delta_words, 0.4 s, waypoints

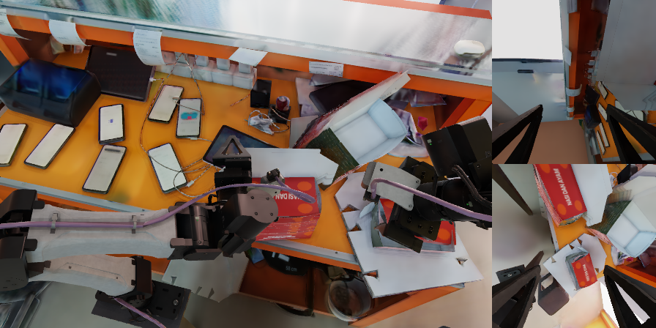R 260 509 254, -20 90 40, 40 -30 87, 89. L -25 519 367, -3 8 100, 2 100 -8, 89. Camera 812, 0 83 56, 100 0 0

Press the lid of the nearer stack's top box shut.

done
